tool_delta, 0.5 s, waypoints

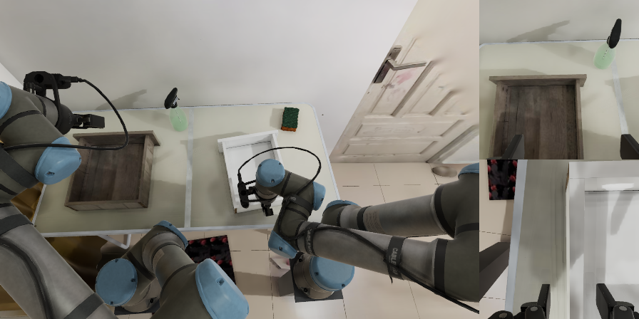R 80 963 344, -1 100 8, -19 -8 98, 46. L -424 593 434, -4 87 50, 100 2 4, 87. Camera 1028, -1 88 48, 100 1 0

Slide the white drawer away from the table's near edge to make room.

R500500512500500500499
